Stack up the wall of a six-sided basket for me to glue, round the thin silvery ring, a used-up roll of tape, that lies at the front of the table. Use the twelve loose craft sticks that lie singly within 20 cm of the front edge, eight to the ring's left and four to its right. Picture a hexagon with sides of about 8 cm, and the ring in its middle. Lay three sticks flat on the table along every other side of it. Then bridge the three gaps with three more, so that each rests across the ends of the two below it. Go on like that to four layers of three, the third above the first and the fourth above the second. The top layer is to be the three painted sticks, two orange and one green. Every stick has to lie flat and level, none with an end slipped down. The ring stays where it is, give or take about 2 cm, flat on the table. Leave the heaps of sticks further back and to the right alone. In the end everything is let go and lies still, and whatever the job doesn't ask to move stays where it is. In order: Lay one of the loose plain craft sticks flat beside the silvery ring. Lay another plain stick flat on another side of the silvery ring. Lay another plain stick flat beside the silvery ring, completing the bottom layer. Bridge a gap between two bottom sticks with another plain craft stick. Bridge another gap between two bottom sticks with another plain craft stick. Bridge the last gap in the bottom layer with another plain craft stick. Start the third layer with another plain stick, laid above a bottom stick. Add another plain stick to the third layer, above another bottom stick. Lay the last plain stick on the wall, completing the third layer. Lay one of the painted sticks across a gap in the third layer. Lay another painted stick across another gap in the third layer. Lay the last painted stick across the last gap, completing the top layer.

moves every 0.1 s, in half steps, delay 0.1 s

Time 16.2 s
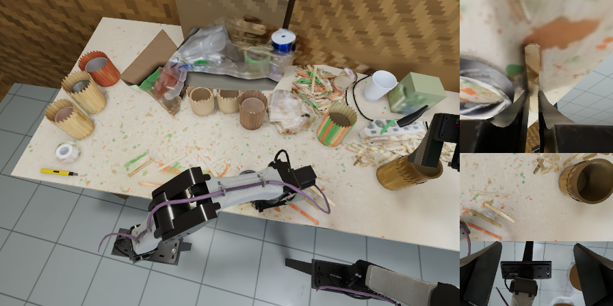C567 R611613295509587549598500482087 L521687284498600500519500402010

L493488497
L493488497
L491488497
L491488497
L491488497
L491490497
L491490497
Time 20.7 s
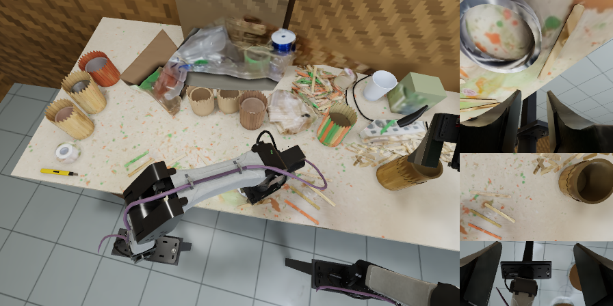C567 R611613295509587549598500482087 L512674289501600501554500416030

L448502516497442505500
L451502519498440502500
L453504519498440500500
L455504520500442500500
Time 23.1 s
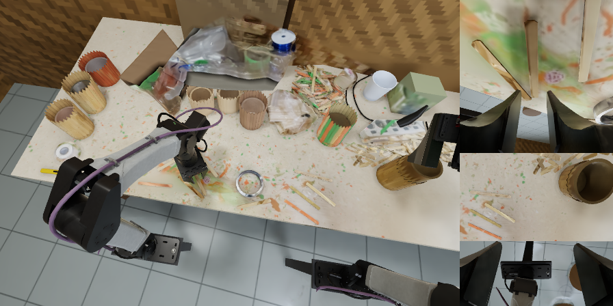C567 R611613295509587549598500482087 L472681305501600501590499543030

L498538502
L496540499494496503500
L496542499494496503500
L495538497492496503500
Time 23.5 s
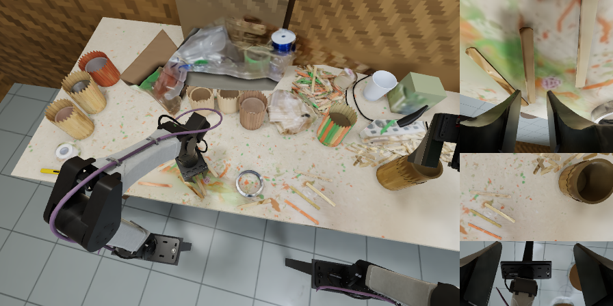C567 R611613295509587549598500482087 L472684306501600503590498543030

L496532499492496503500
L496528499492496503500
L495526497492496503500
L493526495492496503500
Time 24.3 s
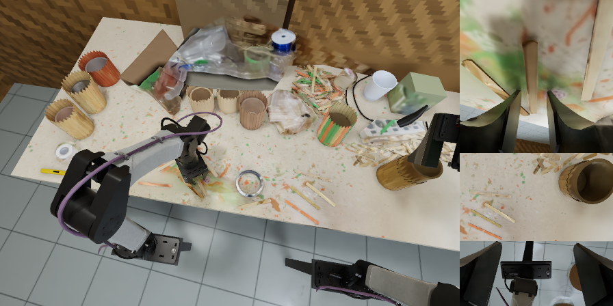C567 R611613295509587549598500482087 L472687305500600500590500545030

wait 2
L500504500
L500504500500500502470
L500504500500500502470
L498502498498500502486
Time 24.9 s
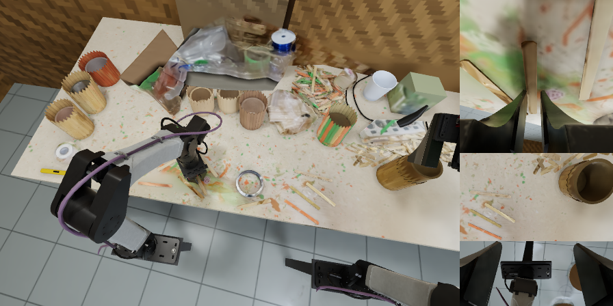C567 R611613295509587549598500482087 L473688306502600500589499545010

L495502497498500502491
L495502497498500502491
L495502497498500502491
L495480497
L495456497
L520432498498496502491
L546408506500490502491
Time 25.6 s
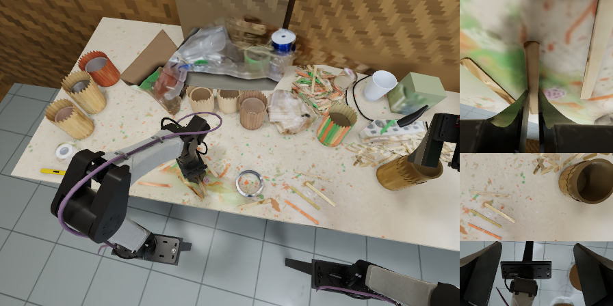C567 R611613295509587549598500482087 L472686305500600498589501546010

L572418513504488499491
L582442503500488502491
L577468496497486505491
L577478496497484505491
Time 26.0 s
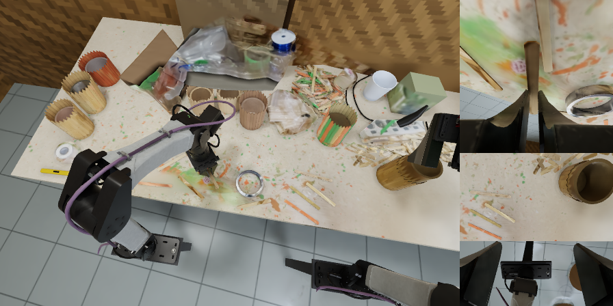C567 R611613295509587549598500482087 L485678308501600499587499549010

L582474503500484502491
L583472507502484500491
L585474509502486500491
L585476507500486500491
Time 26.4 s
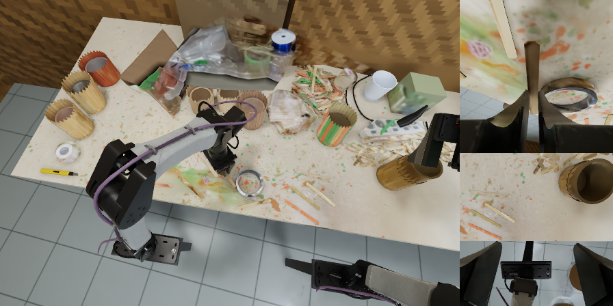C567 R611613295509587549598500482087 L499678309500600499584500555010

L584476505500486500491
L584478503500486500491
L584478501500486502491
L582480501500486502491
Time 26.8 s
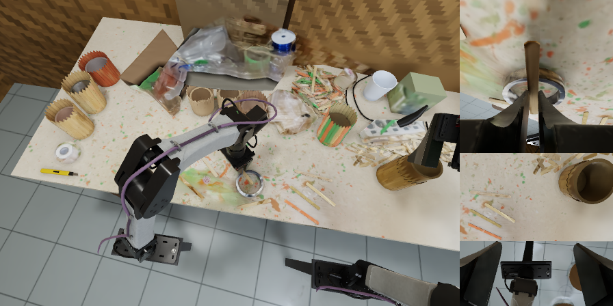C567 R611613295509587549598500482087 L513678311501600499581500559010

L582484501500486502491
L575488501500488502491
L565488500498488502491
L550486497498490502491
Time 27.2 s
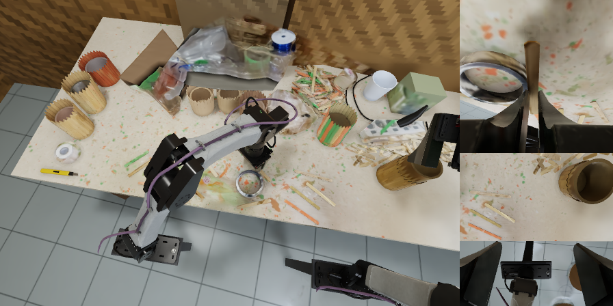C567 R611613295509587549598500482087 L527680313501600500577500564010

L527494493498494502491
L510500490
L502504487
L500506490
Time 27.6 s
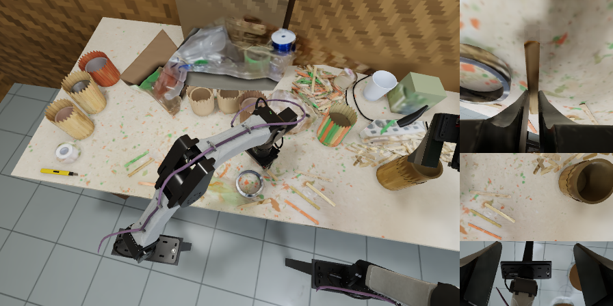C567 R611613295509587549598500482087 L530682314500600499575501566010

L502512489
L505512493
L509512496
L509512496
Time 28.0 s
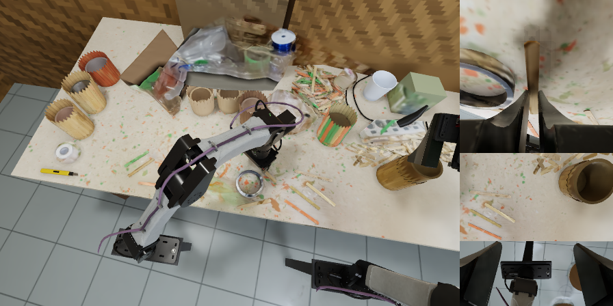C567 R611613295509587549598500482087 L529685313499600498575503566010

L511508496
L509504496
L509498496
L509496496
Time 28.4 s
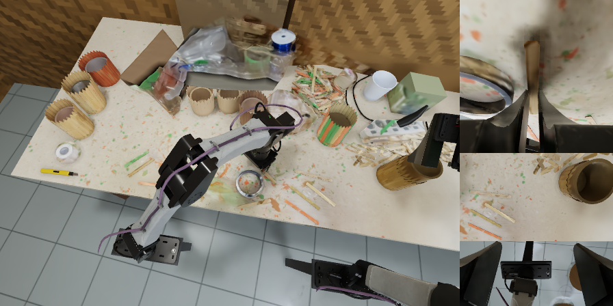C567 R611613295509587549598500482087 L529687313499600498575502566010

L509494496
L509494494
L507494495
L506494497
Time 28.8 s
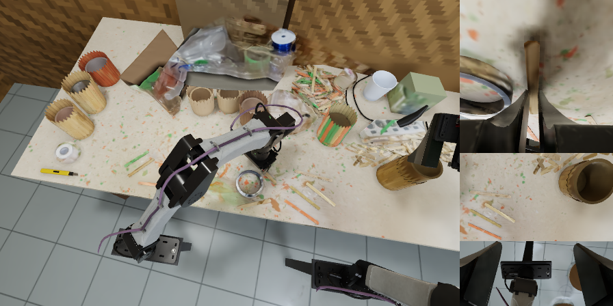C567 R611613295509587549598500482087 L530687312499600498575502566010

L504494499
L500494502
L500494502
L500494502
L500494502
L500496502
L500494502
L500496502
L500496502
L500496502
L500498502
L500500502
L500500502502500500514
L500500500502500500508
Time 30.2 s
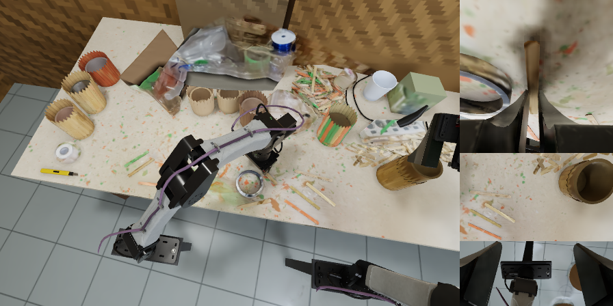C567 R611613295509587549598500482087 L530687312500600499575501566011

L500500500500500500506
hold
hold
hold
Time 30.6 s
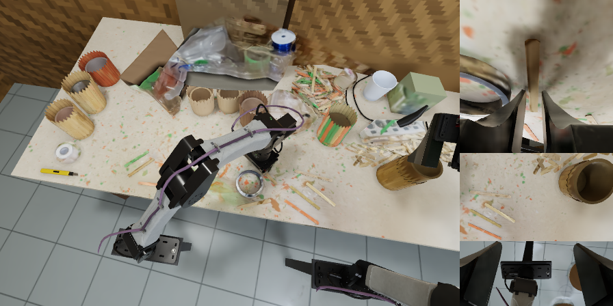C567 R611613295509587549598500482087 L530687312500600499575501566018

hold
L500462500
L500426500
L474416503
L446424504500502500500
L411450502497504505508
L394468507497506505508
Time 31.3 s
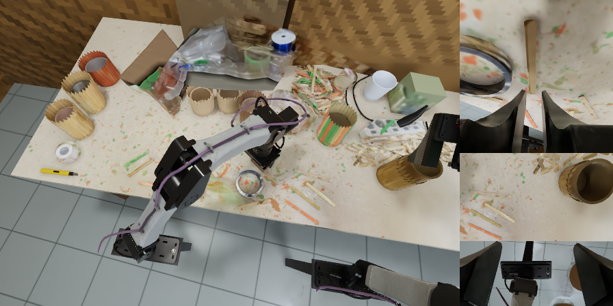C567 R611613295509587549598500482087 L527677313502600500575499566020

L389480514497506505505
L425486512500508502500
L436486516504510497505
L434486518505512495505
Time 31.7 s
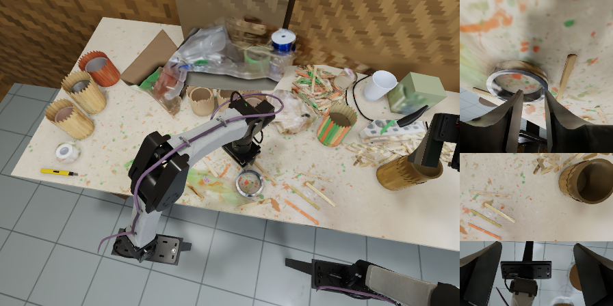C567 R611613295509587549598500482087 L512676314498600497574503567027

L418488517503512495500
L439484521505510495500
L439490521505510495500
L434498518505512495500
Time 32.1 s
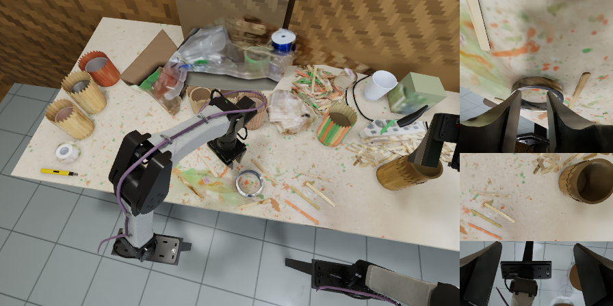C567 R611613295509587549598500482087 L501676316498600498575503566030

L417504515503512495500
L436498520503510495500
L441504521505510495500
L442510519505512495500
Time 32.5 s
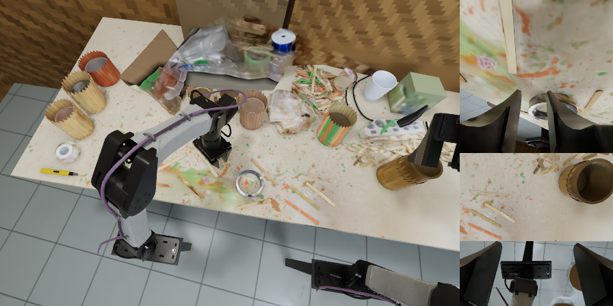C567 R611613295509587549598500482087 L490677318498600497576503565030

L435516512505512495500
L438512519505510495500
L460504517507510495500
L482508513507512495500
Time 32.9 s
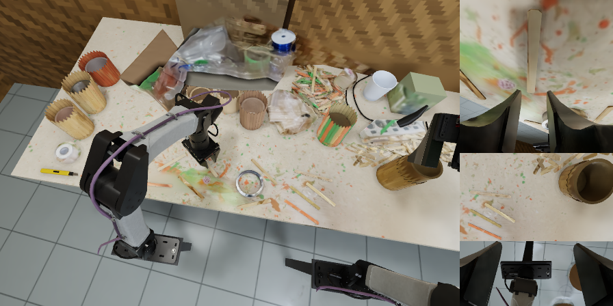C567 R611613295509587549598500482087 L480681319498600496577504564030

L494514509505510495500
L495518507506508497500
L496518509504506497500
L495520507504504497500
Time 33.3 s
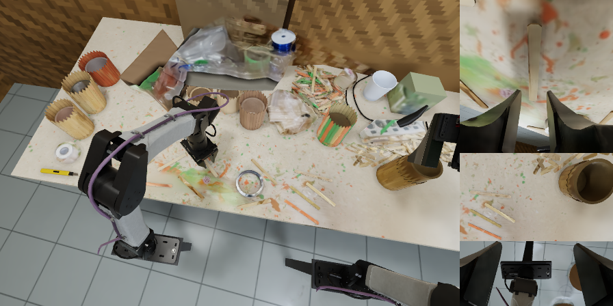C567 R611613295509587549598500482087 L480684319499600498578502562030

L495520507
L495524505
L495524505
L495522505
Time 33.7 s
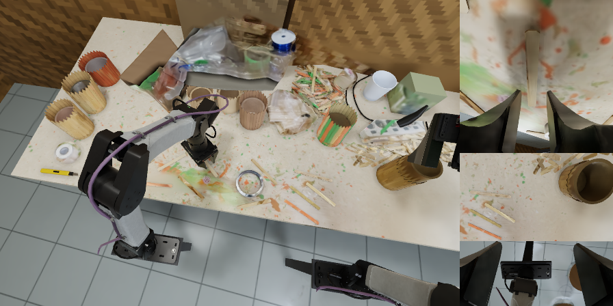C567 R611613295509587549598500482087 L480686320500600500578500562030

L494518503
L492516501
L492514501
L492514499
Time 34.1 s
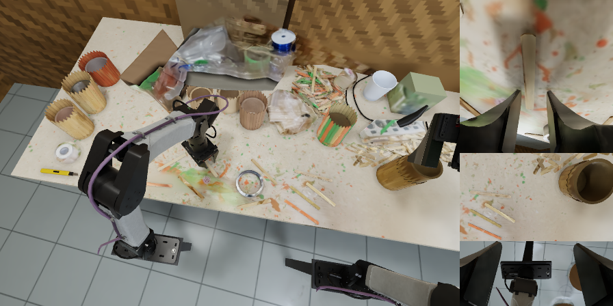C567 R611613295509587549598500482087 L480686320501600501578499562030

L492514499
L492514499
L493512497
L495508497
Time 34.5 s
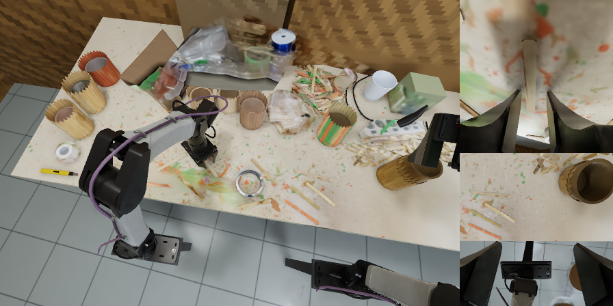C567 R611613295509587549598500482087 L479687320500600500579500561030

L500504498
hold
hold
hold
